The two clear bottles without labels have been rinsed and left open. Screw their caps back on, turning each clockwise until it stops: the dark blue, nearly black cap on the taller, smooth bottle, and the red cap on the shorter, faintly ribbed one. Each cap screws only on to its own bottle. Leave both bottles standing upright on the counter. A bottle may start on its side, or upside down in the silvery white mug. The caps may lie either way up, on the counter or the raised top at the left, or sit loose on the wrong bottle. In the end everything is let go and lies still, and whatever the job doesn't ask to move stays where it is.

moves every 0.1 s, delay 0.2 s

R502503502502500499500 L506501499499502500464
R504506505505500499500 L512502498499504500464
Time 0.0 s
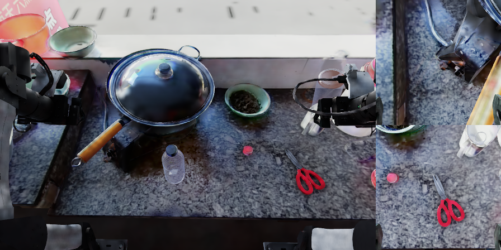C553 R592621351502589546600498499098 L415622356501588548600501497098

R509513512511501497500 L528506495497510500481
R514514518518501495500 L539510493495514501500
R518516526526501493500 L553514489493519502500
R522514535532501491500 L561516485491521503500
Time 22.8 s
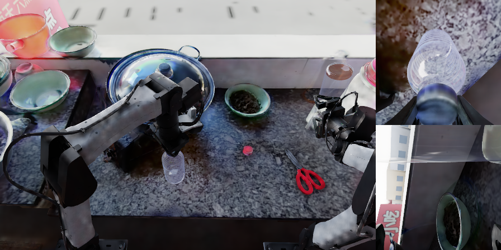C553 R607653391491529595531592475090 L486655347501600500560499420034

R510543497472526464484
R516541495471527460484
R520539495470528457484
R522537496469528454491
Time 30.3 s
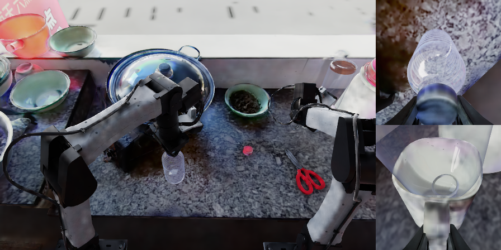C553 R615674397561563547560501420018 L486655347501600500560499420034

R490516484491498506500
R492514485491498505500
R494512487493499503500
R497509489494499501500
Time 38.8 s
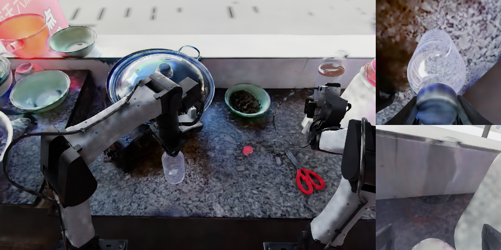C553 R623658407544518588588473461076 L486655347501600500560499420034

R498491499
R498491499
R498491499
R498491499
R498491499
R498491499
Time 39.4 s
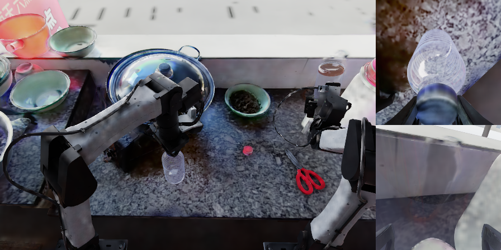C553 R623658407544519588588473462076 L486655347501600500560499420034

R499492500
R499492500
R500493501
R500495501
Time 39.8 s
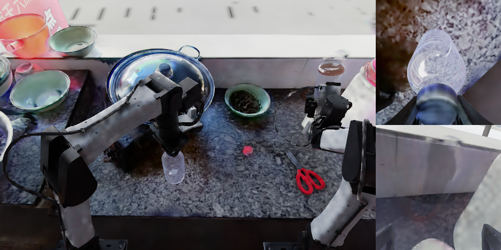C553 R623657407544520588588472462076 L486655347501600500560499420034

R500496501
R500497501
R500496501
R500497501
R500497501
R501498500
R501498500
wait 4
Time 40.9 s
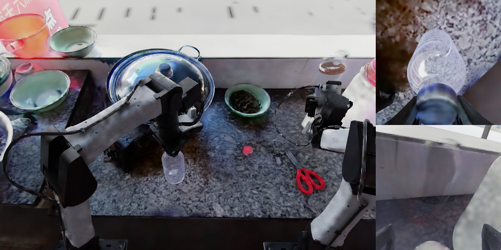C553 R623656407544519588588472462076 L486655347501600500560499420034

hold
hold
hold
R499496500 L501498500
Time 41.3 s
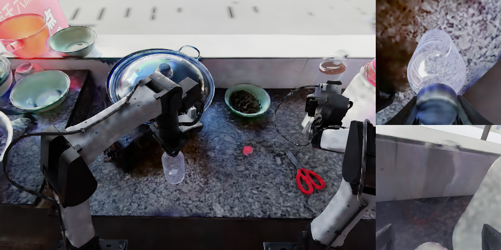C553 R623655407544518588588472461077 L486655347501600500560499420034

R499491501 L501497500
R498477502 L501489500501500499490
R497467503 L502482500503499497490
R491461500498499506490 L509473503506491491490
R484461498497498511490 L514467504508483486490
R470474490495495528490 L527461508508467478490
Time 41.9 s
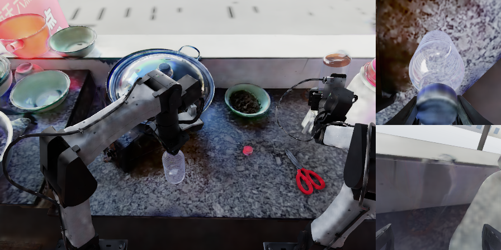C553 R623643409544513589588473460077 L486652348503600502562499421034

R458487483494492542490 L540458513508455470490
R445504475491490559490 L553460517503443463490
R436515470489489572490 L560463519498437459490
R429530470487489581490 L566463522491434454490
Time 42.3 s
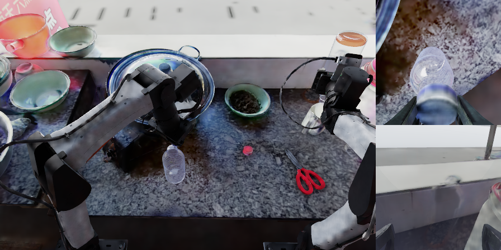C553 R612624403531522593594509467077 L495642352522596515588487455034

R425540470484489585490 L568461524486434450490
R422553473482488587490 L568459525480436447490
R420559475481487587490 L568458524475440445490
R418564476477486586490 L563460522473448447490
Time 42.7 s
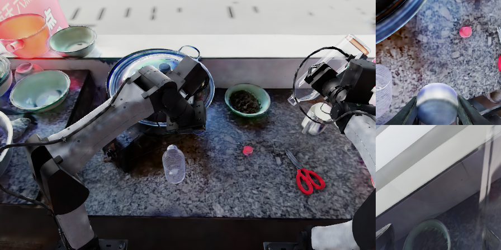C553 R595625397500536593572565474077 L510636358544586526588453510034

R417561477474485585490 L560462520473455449490
R424546481474486577490 L548469516478467458490
R431537485474486569490 L538476512482476467490
R447529489477488553490 L526483509489486478490
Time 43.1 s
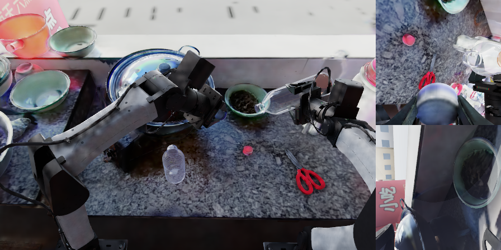C553 R571643389454538580502591459077 L525627364565567536539430560034

R460523490480489539490 L519488506494493486490
R476514493487493524490 L514494503498497491490
R486512494491495514490 L512497502499499494490
R491515494492496508490 L511498502500500495490
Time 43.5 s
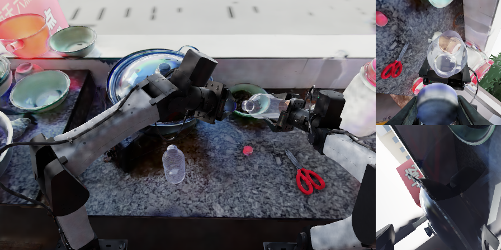C553 R561646387437529572475580446077 L528624365569561538524430567034

R492520494492497505490 L510499501501501496490
R493522494492497504490 L509500501501501497490
R494522494492497503490 L506502501
R495521495493497502490 L503501501
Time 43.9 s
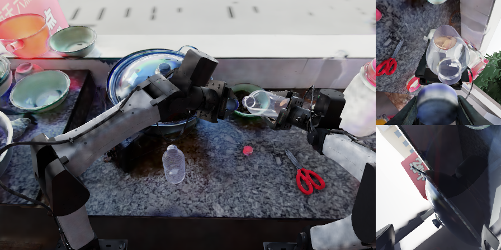C553 R560644387434526571471578445076 L530623366571559539522429567034

R497514497495498501490
R498507497497499501490
R499503498
R499503498
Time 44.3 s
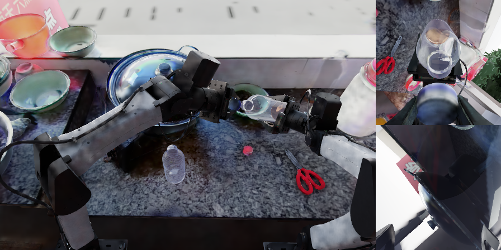C553 R559649386432528568471575441076 L531623366572558539521429567034

hold
hold
hold
hold
